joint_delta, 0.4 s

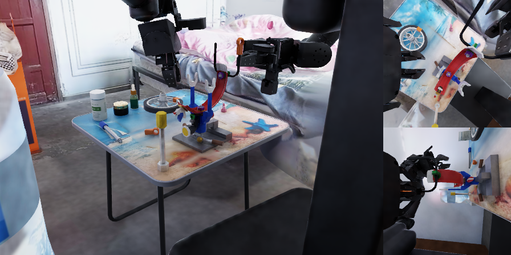R joints -43 -60 106 -90 123 53 -40, 295 -109 237, 1 100 2, -100 1 0, 5. L joints -77 23 -106 -78 4 -3 -67, 445 26 173, -16 -14 -98, -55 83 -3, 26. Camera -349 657 461, 69 -61 -40, -66 -75 0

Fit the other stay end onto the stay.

R500500500500500500500495 L507492473535502492529499
